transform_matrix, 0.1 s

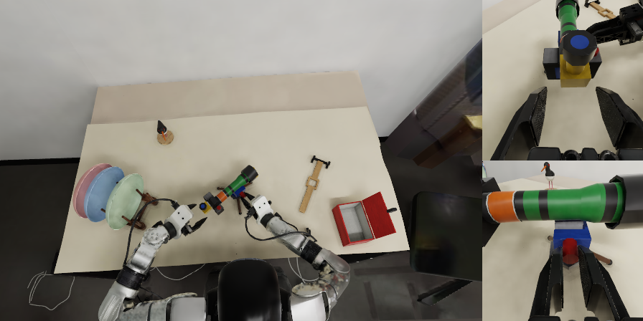R 339 -10 74, 76 60 -25, 62 -79 0, 14. L 273 135 124, 56 -66 -50, -78 -63 -4, 48. Camera 29 24 1023, 43 -3 -90, -3 -100 1
right matrix: 0.194 0.618 0.762 0.339 0.152 -0.786 0.599 -0.010 0.969 0.000 -0.246 0.074; gripper: 0.014
left matrix: 0.284 -0.779 0.560 0.273 -0.410 -0.626 -0.663 0.135 0.867 -0.042 -0.497 0.124; gripper: 0.048

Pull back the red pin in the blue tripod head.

right matrix: 0.192 0.618 0.762 0.339 0.152 -0.786 0.599 -0.010 0.970 0.001 -0.245 0.074; gripper: 0.000
left matrix: 0.286 -0.790 0.542 0.279 -0.406 -0.612 -0.678 0.127 0.868 -0.026 -0.497 0.167; gripper: 0.055
